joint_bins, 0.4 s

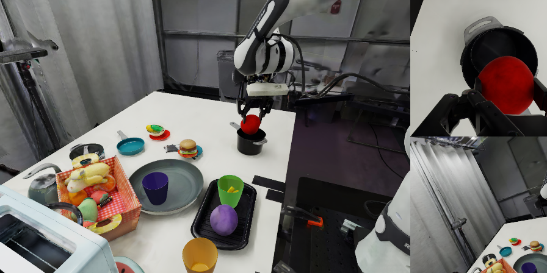R joints -42 23 -5 -121 8 146 8, 398 -426 131, 3 0 -100, 87 49 3, 61. Camera 250 404 563, 33 -79 -52, -92 -39 0

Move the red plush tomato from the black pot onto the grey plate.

128 127 128 127 128 130 129 60
